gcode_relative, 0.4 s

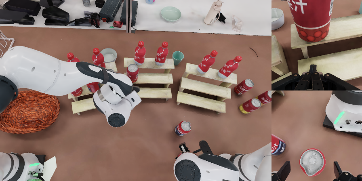R 38 -292 132, 15 -41 -90, -94 -35 0, 88. L 408 6 75, 70 -14 -70, -20 -98 0, 0. Camera -4 12 938, 44 -5 -90, 0 -100 5

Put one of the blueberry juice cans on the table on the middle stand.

T1 G91 G1 X1.6 Y-1.6 Z-9.9 A0.0 B0.0 C0.0 S88.5
